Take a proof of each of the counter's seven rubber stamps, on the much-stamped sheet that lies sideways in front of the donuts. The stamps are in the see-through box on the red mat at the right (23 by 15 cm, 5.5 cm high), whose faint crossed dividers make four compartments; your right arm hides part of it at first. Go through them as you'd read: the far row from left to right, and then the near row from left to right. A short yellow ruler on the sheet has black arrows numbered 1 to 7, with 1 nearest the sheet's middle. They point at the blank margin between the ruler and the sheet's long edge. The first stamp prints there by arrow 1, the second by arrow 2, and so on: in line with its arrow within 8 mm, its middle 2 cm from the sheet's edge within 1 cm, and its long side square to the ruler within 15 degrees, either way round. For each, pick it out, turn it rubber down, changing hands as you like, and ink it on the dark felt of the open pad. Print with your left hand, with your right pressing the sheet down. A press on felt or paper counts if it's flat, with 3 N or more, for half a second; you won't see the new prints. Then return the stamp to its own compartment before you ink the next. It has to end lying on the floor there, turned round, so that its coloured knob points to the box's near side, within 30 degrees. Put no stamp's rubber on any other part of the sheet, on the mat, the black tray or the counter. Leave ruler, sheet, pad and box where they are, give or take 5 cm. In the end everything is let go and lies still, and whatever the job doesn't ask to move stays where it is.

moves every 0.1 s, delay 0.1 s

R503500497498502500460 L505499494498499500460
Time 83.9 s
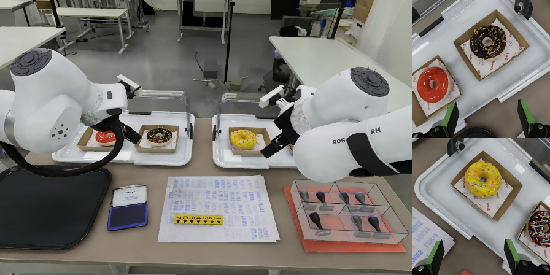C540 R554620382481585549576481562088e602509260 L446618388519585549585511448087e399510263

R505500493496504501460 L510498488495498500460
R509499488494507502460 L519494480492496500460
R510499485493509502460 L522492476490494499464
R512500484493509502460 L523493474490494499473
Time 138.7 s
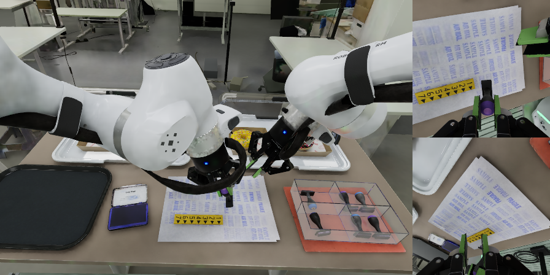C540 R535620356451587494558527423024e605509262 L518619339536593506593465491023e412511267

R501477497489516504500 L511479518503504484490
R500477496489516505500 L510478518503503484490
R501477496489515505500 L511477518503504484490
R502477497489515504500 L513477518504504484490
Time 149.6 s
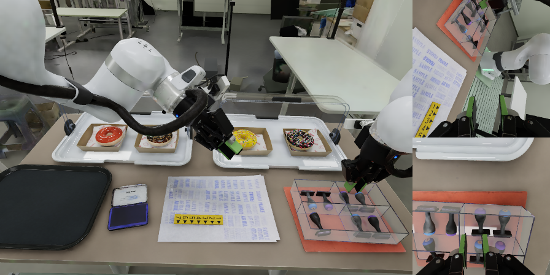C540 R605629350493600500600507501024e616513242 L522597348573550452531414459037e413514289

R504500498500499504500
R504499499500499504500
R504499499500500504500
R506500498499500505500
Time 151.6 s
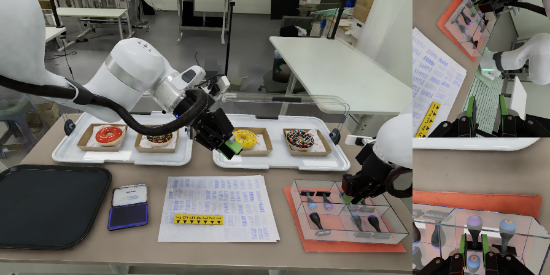C540 R606642348483599500599517503024e618511250 L522597348573550452531414459037e413514289

R500504501
hold
hold
hold
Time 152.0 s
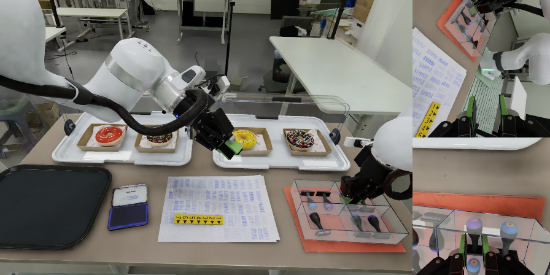C540 R606643348483599500599517503024e617511251 L522597348573550452531414459037e413514289

R500501501500500501476
R500501500500500500476
R500500500500500500479
R500500500500500500486
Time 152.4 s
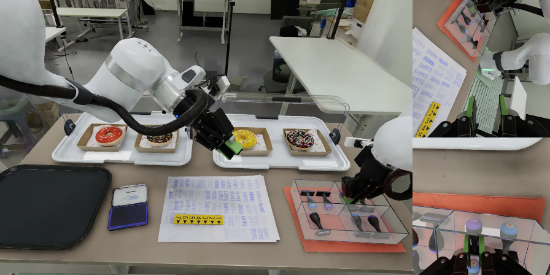C540 R606643348482598500598518503014e618511251 L522597348573550452531414459037e413514289

R501496500500500500486
R502493500500500500486
R504478499
R506467499
R505470499
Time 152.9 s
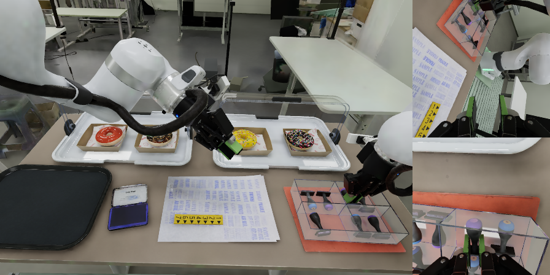C540 R607638349482598500598518503014e618512248 L522597348573550452531414459037e413514289

R505473498
R504472498
R504475499
R492480496501497500490
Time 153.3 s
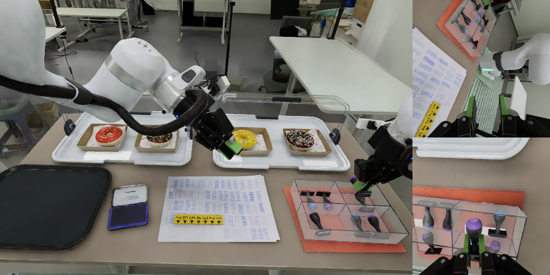C540 R609626349482598500598518503014e619514239 L522597348573550452531414459037e413514289

R479485496502495500490
R470478495504494501490
R471478494504493501490
R471481494504493501490
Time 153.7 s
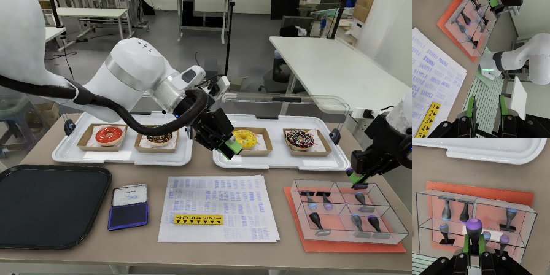C540 R601618348482598503598518512014e621517233 L522597348573550452531414459037e413514289

R480489497502496500490
R481488496502496501490
R477485496503494501490
R467478495504493501490
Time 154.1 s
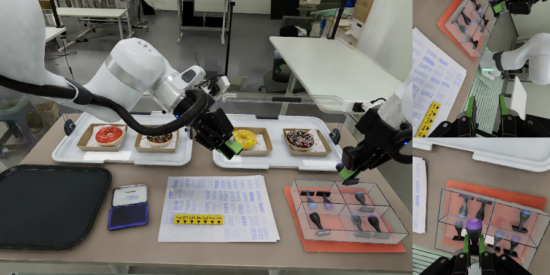C540 R591613347481598506596518520014e622519229 L522597348573550452531414459037e413514289

R481486496502496500490
R481491496503495501490
R475492496505492501490
R475492496504493501490
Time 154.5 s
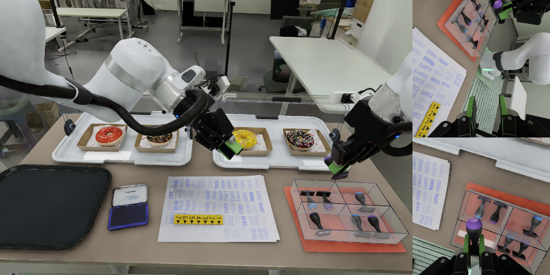C540 R581607346479597509594517530014e625521227 L522597348573550452531414459037e413514289

R478497496504493501490
R477500498505491501490
R469501496507490502490
R469500495507489502490
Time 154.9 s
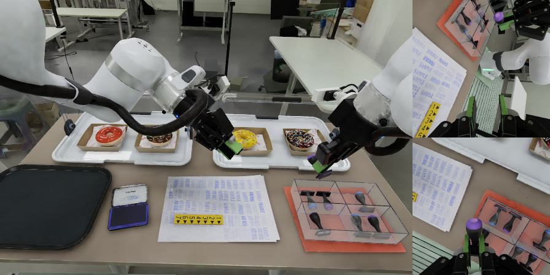C540 R570605345477596513589515543014e628521227 L522597348573550452531414459037e413514289

R472500496507489502490
R471500495506489501490
R470500496506490501490
R470500497506490501490
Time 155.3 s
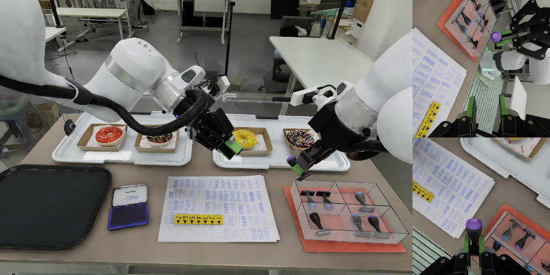C540 R558605344473594518580512559014e631522229 L522597348573550452531414459037e413514289

R470501497506489501490
R470501497506489502490
R472501497506490502490
R476500497506491501490
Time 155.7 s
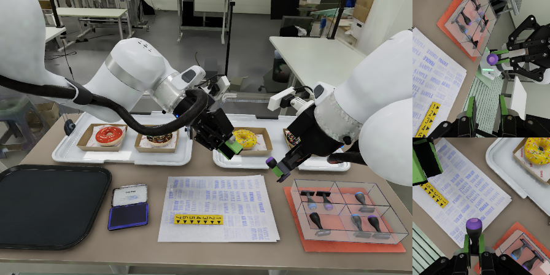C540 R545605343468592522569507572014e632520233 L522597348573550452531414459037e413514289

R482501498504494501490
R486500499503495501490
R488501499503495500490
R489500499502496500490
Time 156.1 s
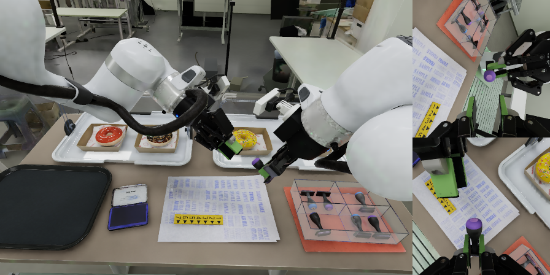C540 R538605342465590524562503579014e632519237 L522597348573550452531414459037e413514289

R491500499502497500490
R493499500501497501490
R494500499
R494500500501498501490
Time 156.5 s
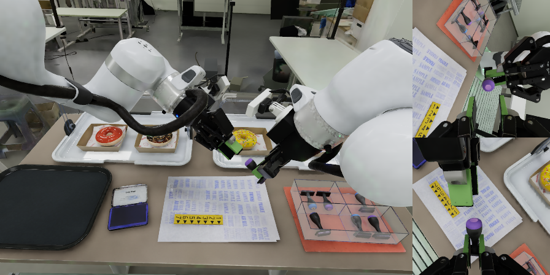C540 R534605342463590525558502581014e631518239 L522597348573550452531414459037e413514289

R493500500502497500490
R493500499
R497500500
hold
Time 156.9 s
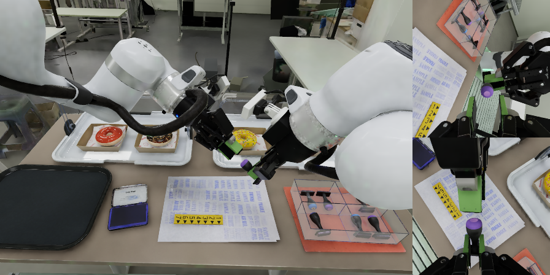C540 R531605341462589525556500583014e631517240 L522597348573550452531414459037e413514289

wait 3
L504502497
L507505494
L514510490
L517512489500500499500
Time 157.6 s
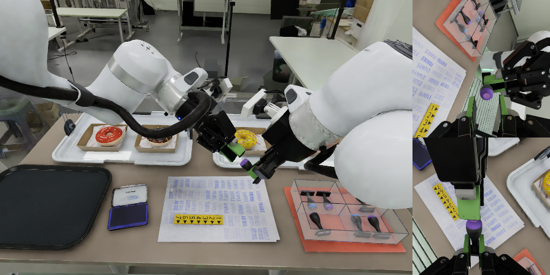C540 R531605342462589525556500583014e631517240 L524598347572550452531415459037e414514289

L514509492
L508505496
L502501499
L502500499
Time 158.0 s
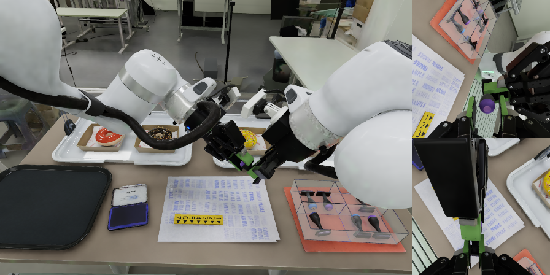C540 R531605342462589525556500583014e631517240 L528602344573549452531414459037e416515290

hold
hold
hold
hold
L500500500500500500462
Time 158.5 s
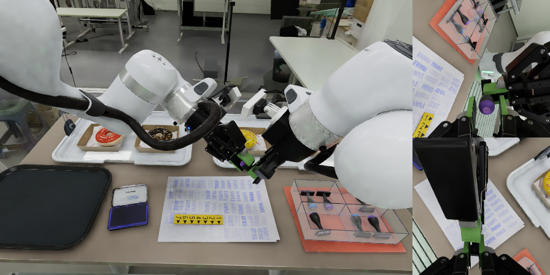C540 R531605342462589525556500583014e631517240 L529602344573549452531414459037e416515290

L500500499500500500462
L500500500500500500466
L500500499500500500475
R501499500501500500514 L500499499500500500477
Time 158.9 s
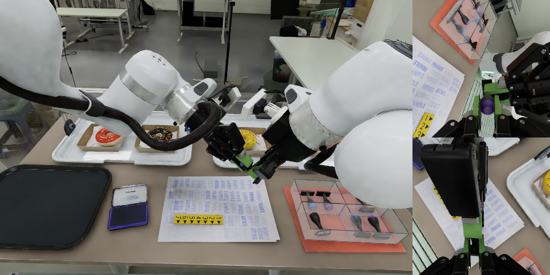C540 R532605342462589525556500583014e631517240 L529602344573549452531414459023e416515290

R501498499501500500510 L500499499500500500477
R505489497500500500510 L500499499500500500477
R509481495
R510484496498504501500 L493502501500499502490
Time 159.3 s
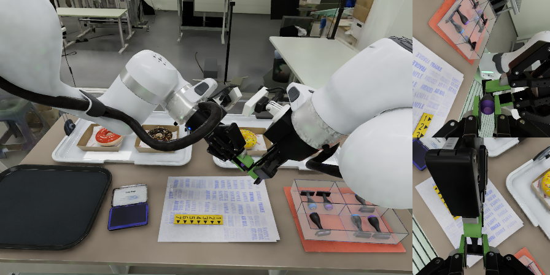C540 R532602341462589525556500583024e632518239 L529602343573549452531414459023e416515289

R507494499496507501500 L488504499501497504490
R503511504493511501500 L476509498502494510490
R500517508491514501500 L468512497503492513490
R499513507495509501500 L476508497503495510490
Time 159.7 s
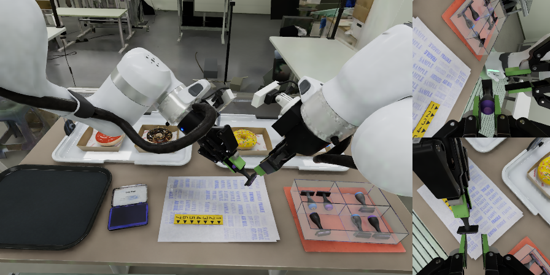C540 R535602341463590523566508575024e632519236 L522604343571556457541418460023e413513285

R498511507495509501500 L477508498502494509490
R499513506493513502500 L473512499502492512490
R500514507494510501500 L473511498503494511490
R498514507494510501500 L473508496503494511490
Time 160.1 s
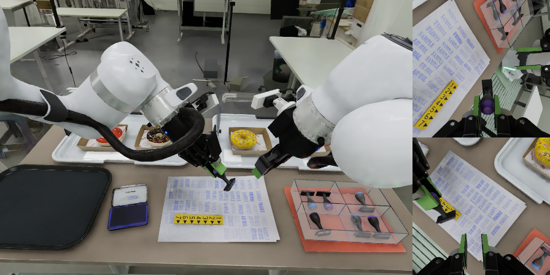C540 R535607343465591520577516562024e627516240 L511608343565568466557427462023e409511276

R499514506492513502500 L471511499502492513490
R500513507494510501500 L474511498502494511490
R498513508495510501500 L474508497503494510490
R499514507493513502500 L471512499503492513490
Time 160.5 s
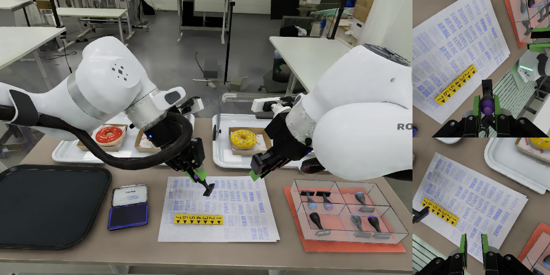C540 R535613346466592517585523547024e621513245 L501612342557578474571438466023e404510267

R499513506494510501500 L473510498503493511490
R499513508494509501500 L474508497503494511490
R499514507493512502500 L470511499503492513490
R500514506494510501500 L473511499502494512490
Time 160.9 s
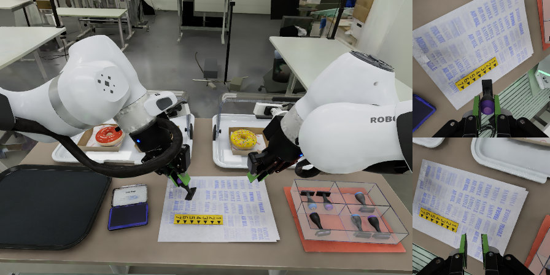C540 R535618348466593514591529530024e617511249 L489616341545588483583452472023e402510260

R499514508494510501500 L474508498502494511490
R498514507492513502500 L470511499503492513490
R500513507494510502500 L473509499503494511490
R500513508494510501500 L474508497503494510490
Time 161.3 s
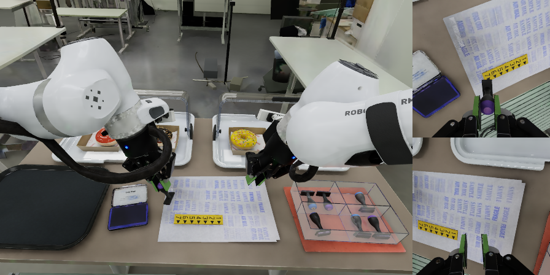C540 R535624351466594510594533511024e612510255 L477620341531595490592467480023e401511254

R499514507493513502500 L470510499502492513490
R499514507494510501500 L473510499502493512490
R499515508494510501500 L475508498503494511490
R499513507493512502500 L472509498503493512490
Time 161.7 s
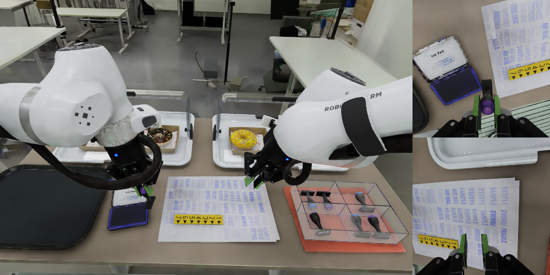C540 R535629353465594507593535493024e607509262 L467624340517598495598483489023e401512248

R500513507494510501500 L472509499503494511490
R499514508494511501500 L481507499502495508490
R499514507493513502500 L484509500501496507490
R500513506494509502500 L487508500501497506490
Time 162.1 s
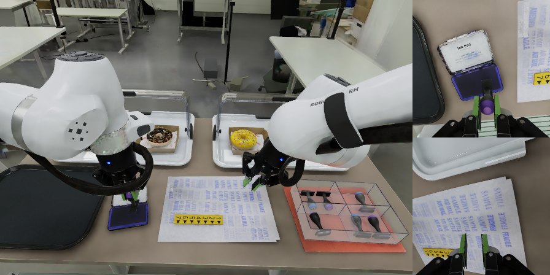C540 R535635355464593504589536473024e604509267 L457628339504600499600496497023e403513244

R500510506496506501500 L494508501501499503490
R498506504497505500500 L499509502
R499506503497504500500 L500511502
R500505502498503500500 L500508503
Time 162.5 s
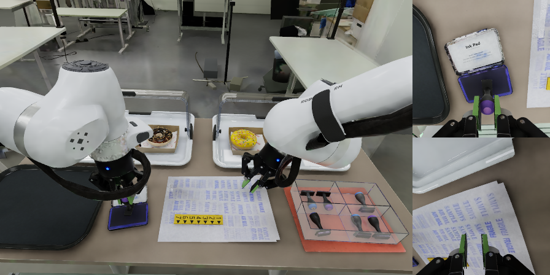C540 R535638357463593501586535462024e601510271 L455631339500600499600500499023e404513244

R500502501 L500506501
R500501501 L499506500
R500501501 L499508500
L499507500
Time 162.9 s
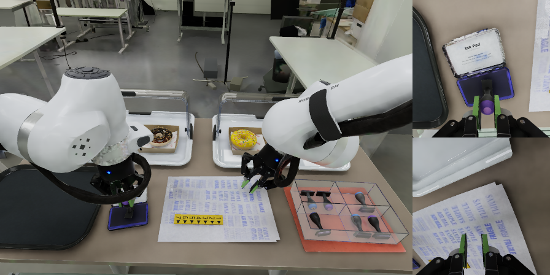C540 R535639358463593501585535460024e600510272 L454634339500600500600500499023e404512246

L499505500
L499505499
L499505499
L499505499
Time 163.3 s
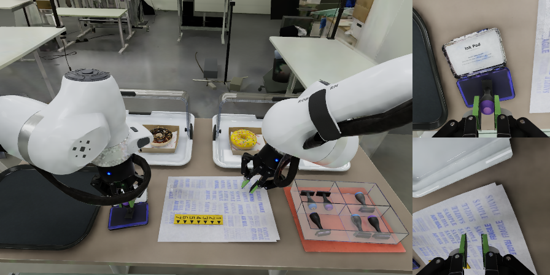C540 R535639358463593501585535460024e600510272 L454634339500600500600500499023e404512246

L499505499
L499505499
L499505499
L499505499
L499505499
L499505499
L499505499
L499505499
L499505499
L499505499
L499505499
L499505499
L499505499
L499505499
R500501499 L499499499
L499494499
L505486497
L512480497
L525486494
L532496492
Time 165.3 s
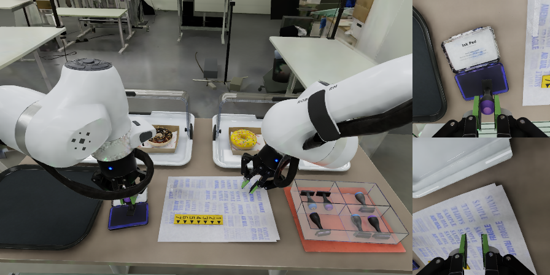C540 R535640358463593501585534460024e600510273 L458629338500600500600500499023e404513244

L533502492
L533501494
L533500494
L537501493
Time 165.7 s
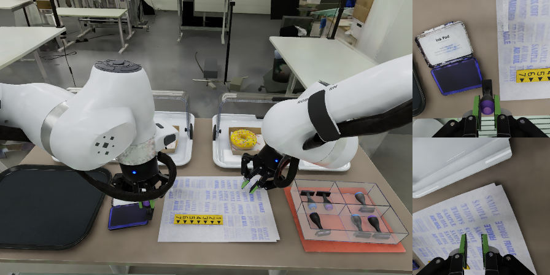C540 R535640358463593501585534460024e600510273 L471628334500600500600500499023e406512247

L523501496
L522500497
L527500495
R500501500 L538500492
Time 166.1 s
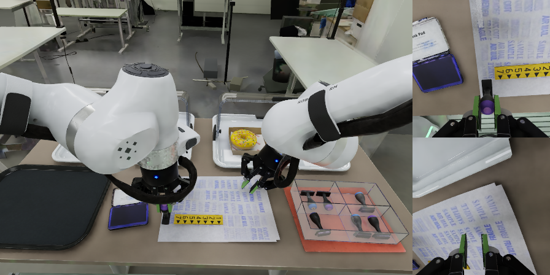C540 R535640358463593501585535460024e600510273 L482628332500600500600500499023e408511252

L525501496
R500504501 L522501498
R499507501 L527500496
R499509502 L535500492
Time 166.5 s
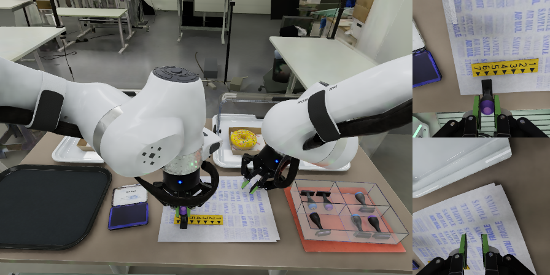C540 R535640357463593501585535460024e599510273 L493628329500600500600500499023e411511258

R499506502 L522500497
R499505502 L513505500
R500506501 L513508499
R500508500 L516508497
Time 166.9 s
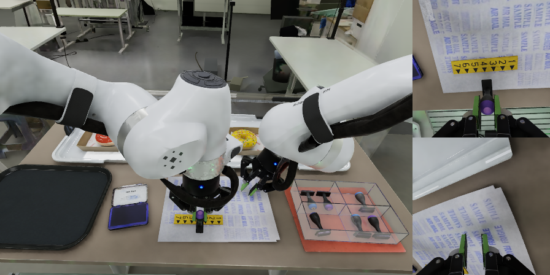C540 R535643358463593501585535460024e598510274 L502629327500600500600500499023e414511265

R501506499 L509508500
R501504498 L502508503
R501505498 L501510502
R502506497 L501509501
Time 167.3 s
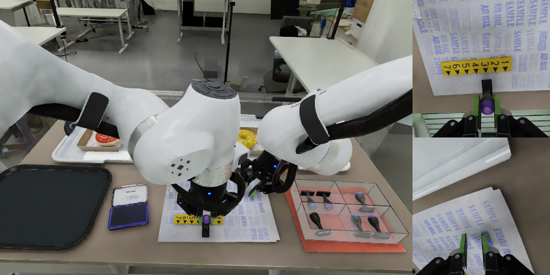C540 R535644358462593502585535460024e597510275 L505633326500600499600500499023e416511270

R502506497 L500507500
R501505497 L499506500
R501505497 L500506500
R501505497 L500505500
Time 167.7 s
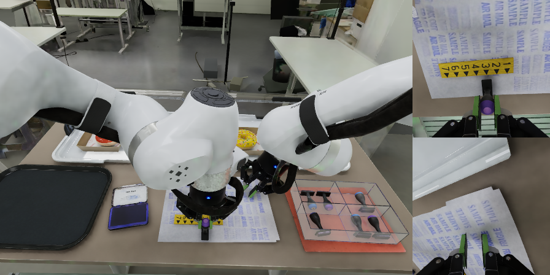C540 R535644358462593502585535460024e597510275 L505635326500600500600500499023e416512271

R501505497 L500505500
R501505497 L500504500
R501505497 L500504500
R501505497 L500504500
R501505497 L500504500
R501505497 L500504500
R501505497 L500504500
R501505497 L500504500
R501505497 L500504500
R501505497 L500504500
R501505497 L500504500
R501505497 L500504500
R501505497 L500504500
R501505497 L500504500
R501505497 L500504500
R501505497 L500504500
R501505497 L500504500
R501505497 L500504500
R501500497 L500499500
R501494497 L500494500
R501480497498502500500 L502486503500499498490
R501467499497505501500 L504480506500499496490
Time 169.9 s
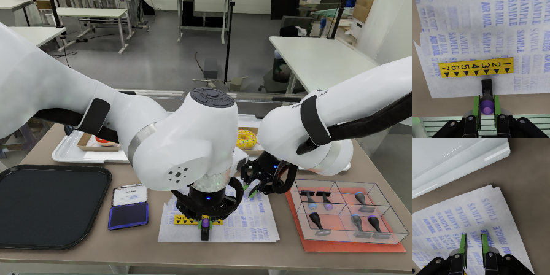C540 R535643357462593501585535459024e598510274 L505634326500600500600500499023e416512270

R502465499493509503500 L508480511500499492490
R502471498490512503500 L511483514500498488490
R501477499489514503500 L514483518500497485490
R501477499489515504500 L513482518500498484490
